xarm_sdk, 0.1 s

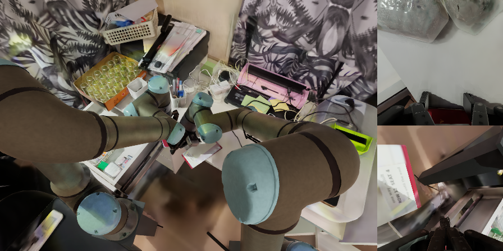R 324 173 9, -41 36 -84, -45 72 53, 0. L 441 237 10, 0 0 -100, 60 -80 0, 54. Camera -10 20 873, 49 11 -87, 22 -98 0
right.set_servo_cartesian([324.0, 173.1, 8.8, 148.0, -7.7, -143.3])
right.set_gripper_position(0)
left.set_servo_cartesian([441.0, 237.4, 10.3, -179.8, -0.1, 37.0])
left.set_gripper_position(526)

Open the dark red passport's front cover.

right.set_servo_cartesian([324.2, 173.5, 8.7, 148.4, -8.0, -142.9])
left.set_servo_cartesian([438.9, 236.5, 11.3, -179.8, -0.3, 37.0])
left.set_gripper_position(520)
